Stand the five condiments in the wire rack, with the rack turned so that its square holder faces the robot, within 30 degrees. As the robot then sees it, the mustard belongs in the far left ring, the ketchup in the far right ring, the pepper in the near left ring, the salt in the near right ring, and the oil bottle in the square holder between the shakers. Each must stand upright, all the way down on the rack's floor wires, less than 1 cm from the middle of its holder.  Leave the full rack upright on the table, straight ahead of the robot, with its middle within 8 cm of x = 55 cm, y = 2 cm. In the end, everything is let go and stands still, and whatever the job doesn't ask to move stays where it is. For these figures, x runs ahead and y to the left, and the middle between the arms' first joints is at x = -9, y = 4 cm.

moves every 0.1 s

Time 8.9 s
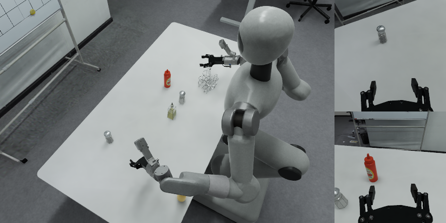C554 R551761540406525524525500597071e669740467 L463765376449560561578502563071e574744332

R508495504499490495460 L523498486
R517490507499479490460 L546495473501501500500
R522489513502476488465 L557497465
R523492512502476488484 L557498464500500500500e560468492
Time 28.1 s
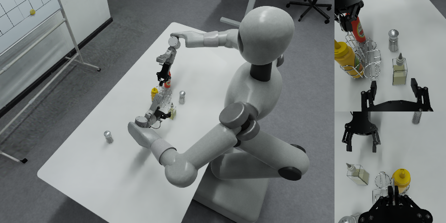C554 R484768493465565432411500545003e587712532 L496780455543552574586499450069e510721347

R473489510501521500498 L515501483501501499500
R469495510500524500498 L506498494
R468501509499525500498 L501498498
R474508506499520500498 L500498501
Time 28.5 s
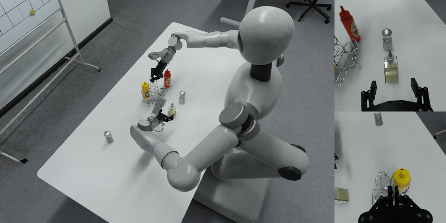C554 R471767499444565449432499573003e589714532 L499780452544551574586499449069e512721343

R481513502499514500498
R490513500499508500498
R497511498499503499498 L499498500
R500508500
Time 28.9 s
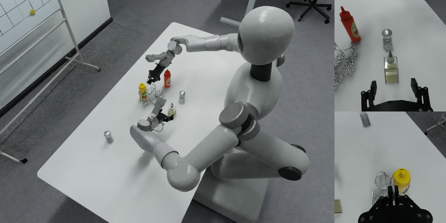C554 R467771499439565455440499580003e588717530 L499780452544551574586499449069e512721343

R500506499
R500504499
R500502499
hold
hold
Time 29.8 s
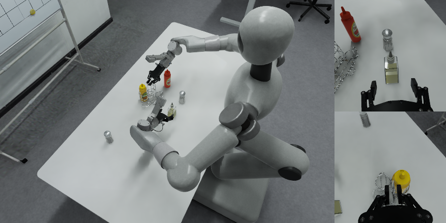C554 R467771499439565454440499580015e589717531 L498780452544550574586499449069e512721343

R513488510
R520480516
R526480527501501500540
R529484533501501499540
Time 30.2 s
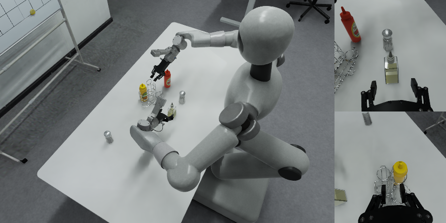C554 R476765506439565454440500580037e597714536 L499780452544550574586499449069e512721343

R535495543502502498540
R538503550503504497525
R543511551502504497513
R545515548502503497500
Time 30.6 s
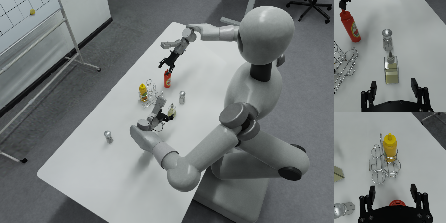C554 R492767524440568458443500582070e611710541 L499780452544550574586499449069e512721343

R543518541502504496500
R540518533502503497500
R532515521502502498500
R525513514501502497500
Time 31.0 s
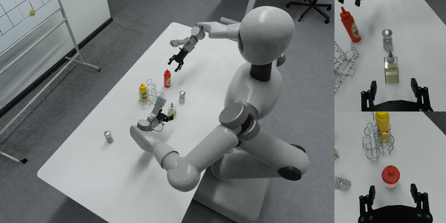C554 R505773536441571463446499584071e621708542 L499780452544550574586499449069e512721343

R514507506e509503499
R506504502e504504498
R502501500
hold
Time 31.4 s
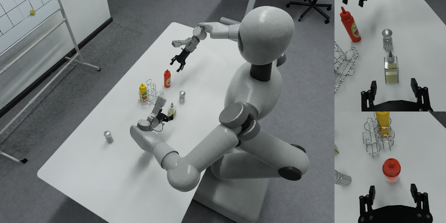C554 R508774537441572463446500584071e623709542 L499780452544550574586499449069e512721343

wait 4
R493509496
R486517491
R482521487
R483523487
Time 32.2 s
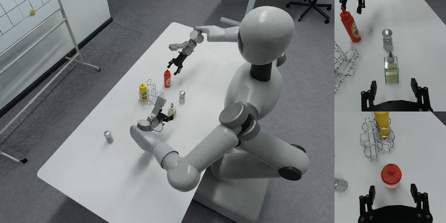C554 R502780534441572463447500585071e618712541 L499780452544550574586499449069e512721343

R483523487
R483523487
R489515491500499500460
R495508495500499500460
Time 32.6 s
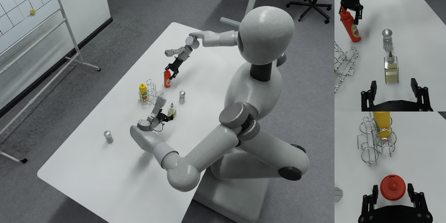C554 R497786530441572463446500584050e612716539 L499780452544550574586499449069e512721343

R499504499500500500472
R500503499500500500489
R500503499500500500491
R501503499500500500491
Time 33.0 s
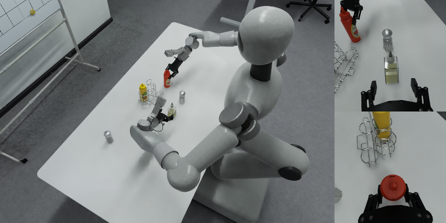C554 R497786530441571463446499584040e612716539 L499780452544550574586499449069e512721343

R498488498500500499491
R496472498500499499490
R485453495500496501490
R477444493501495502490
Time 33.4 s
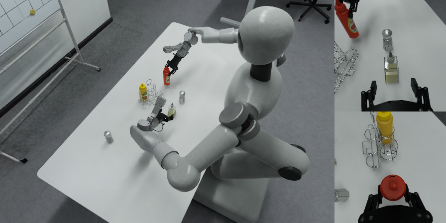C554 R495776528444573461444501583040e609713540 L499780452544550574586499449069e512721343

R466443486501493502490
R460446481500491502490
R456462475500490502490
R454477471501490502490
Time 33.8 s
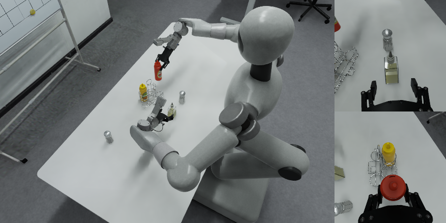C554 R480760521449572454434501575040e594707537 L499780452544550574586499449069e512721343

R463491473500492501490
R472497477500494501490
R485500488501497501490
R494498494
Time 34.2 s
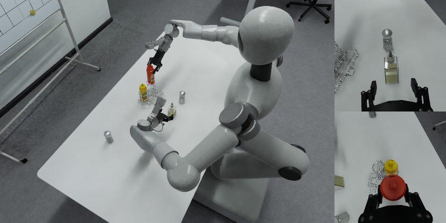C554 R471759513451572451429500570040e583706532 L499780452544550574586499449069e512721343

R498498500
R498498500
R499498501
R499499501
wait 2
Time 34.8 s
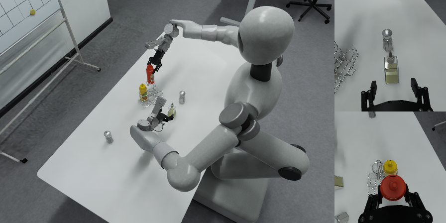C554 R470758513451572451429499570040e582706532 L499780452544550574586499449069e512721343

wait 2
R499503495 L506506510
R499506489 L511512519
R501513489 L515516522
R502519494 L513517521
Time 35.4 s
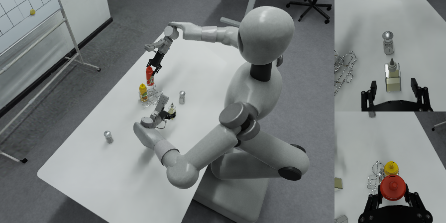C554 R470761511450572451429498570040e582708531 L502784459544550574586500449069e512724347

R502521497 L513517521
R502522498 L514517521500499500500
R503523498 L510512514500499500460
R503525498 L506507506499500499460
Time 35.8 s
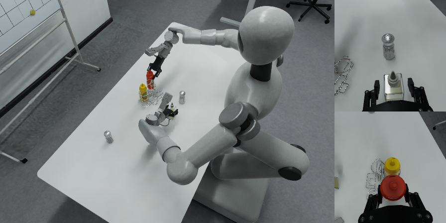C554 R470769510450572451429498570040e582711530 L507788466544550575586500450047e512728352

R503528498 L501504501499500500465
R502531498 L500503500499500500484
R502531498 L500502500499500500486
R502529498 L500502499499500500486
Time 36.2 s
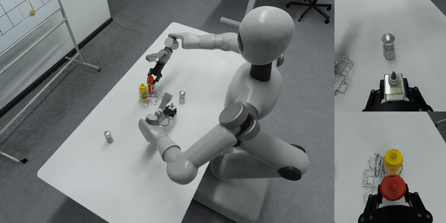C554 R470780510450572451429498570040e581715527 L507788467544550575586500450037e512728352

R501522498 L500503499500500500486
R500517498 L500503499
R500509498 L500502499
R501505499 L500502500
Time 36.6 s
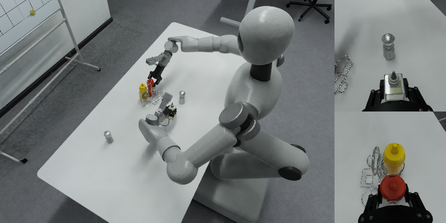C554 R470785510451572451429499570040e579716525 L507788467544550575586500449037e512728352

R501502499 L500502500
R501502499 L500502499
R501502499 L500502499
R501502499
R501501499
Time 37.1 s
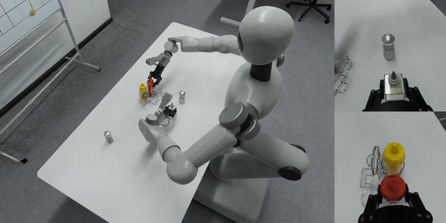C554 R470785510451572451429499570040e579716525 L507788467544550575586500449037e512728352

hold
hold
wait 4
R501500500500500500519 L498490501499497500490
R501500500500500500519 L496478503499495500490
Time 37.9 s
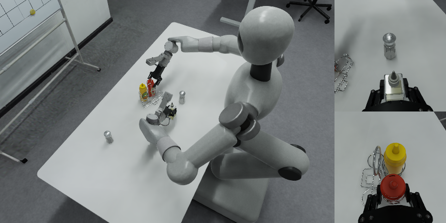C554 R470785510451572451428499570049e579716525 L506787467542551575588499452037e512727351

R502499503500500500514 L488473510501488500490
R504498505 L482474519502481501490
R512490513 L482481520502477500490
R520483520 L482483521502475500490
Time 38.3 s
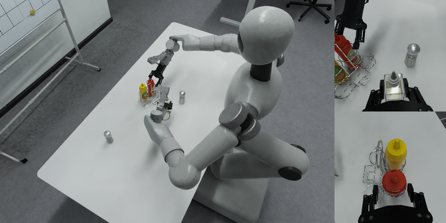C554 R474783513452572451428499569058e584716528 L497780474516551584598500482036e514728347

R531484522498501501513 L482485520501474500490
R539486518497501502513 L483485521502475500490e516523505
R553496510496502504508 L485487522502475499490e519529513
R561501503495503505500 L484489523502474499490
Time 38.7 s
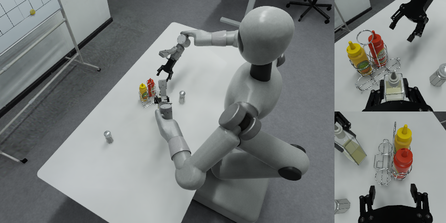C554 R491778517447567448429499571070e603715537 L487777481480552583598501522036e521736350

R568509497495502505500 L484488523502475499490
R568509494494502505500 L484488524503475499490
R566514488494502504500 L486490523503478499490
R563516484494502505500 L487495521502480499490
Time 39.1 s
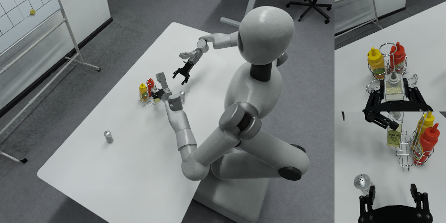C554 R516781512440557444431499572070e629712540 L479774489452551571583501555036e528747364

R554517481494502504500 L489500516502485499490e519517535
R545518482496502503500 L492503514502490499490e515512528
R530513485497501502500 L494505508501494499490
R519509490 L497502506
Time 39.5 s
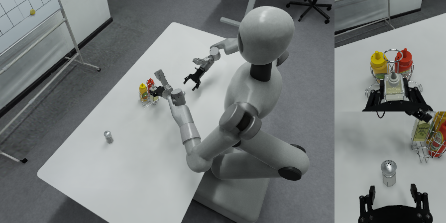C554 R531786506436551442432499574070e640709539 L476777494443551565575500566036e533751373

R507504496e506503497 L497499502
R503501498e503504498 L498497502
R500500499 L499495502
L499495502
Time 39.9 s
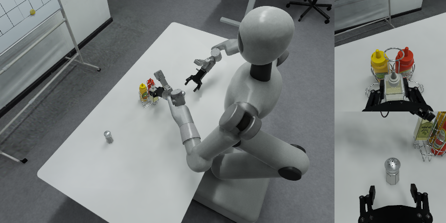C554 R533787505436551442432500574070e642709538 L476778494443551565575500566036e533751374

L499494502
L499494502
L499495502
L499497501
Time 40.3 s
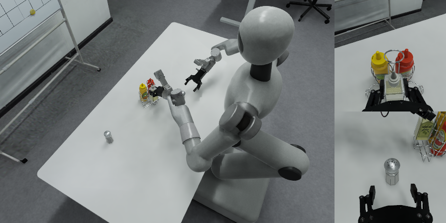C554 R532787505436551442432500574070e642709538 L476777494443550565575500566036e533751374

hold
hold
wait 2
R492506493 L500504501
R484513486 L499509502
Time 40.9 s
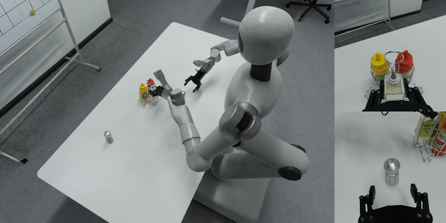C554 R530789504436551442433499574070e640711538 L476777494443550566575499566036e533751374

R479515481 L500512501
R479515481 L500510500
R479515481 L501510500
R480515481 L501511499
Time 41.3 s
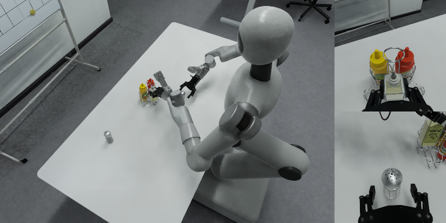C554 R522795497436551442433499574070e634719536 L475780495443550566575499566036e533751374

R487510486499500501460 L501512499
R493504493499500501460 L501512499
R498502498500500500464 L501509499
R500501499500500500483 L502506499
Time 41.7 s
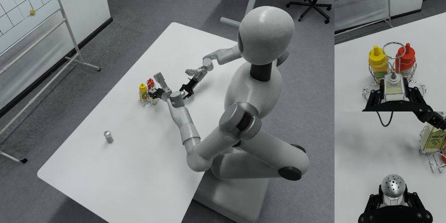C554 R519797494436550442433500574036e631722535 L475782495443550566575499566036e533751374

R500501500500500500487 L501504499
R500501500500500500487 L501504499
R500501500500499500487 L501503499
L501503499
L501503500
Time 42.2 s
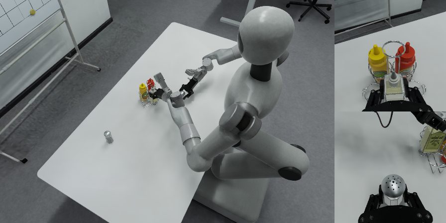C554 R519797494436550441432499574036e631722535 L476783495443550565575499566036e533751374

L501502500
hold
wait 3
R501486501500502500490 L500507500
R502472503500503500490 L499513501
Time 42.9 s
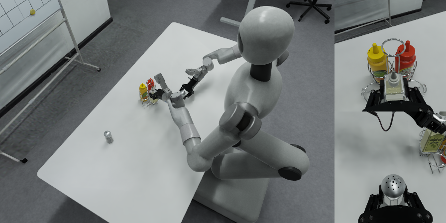C554 R520795494436550442433500574036e632721536 L476785495443550565575500566036e534752374

R498462511500507500490 L499513501
R493460519500511501490 L499508501
R486463524501512502490 L499504501500499500515
R481470527501512501490 L500502500500499500515
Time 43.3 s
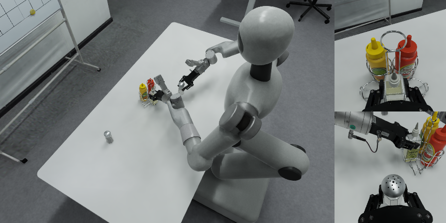C554 R517782502428551453445500584036e637714538 L475788495443550565575500566043e534752375

R470477527500511501490 L502500497500500500511
R461483527500510501490 L504497495
R455488516500511502490 L511490487
R452490505500511502490 L517484479
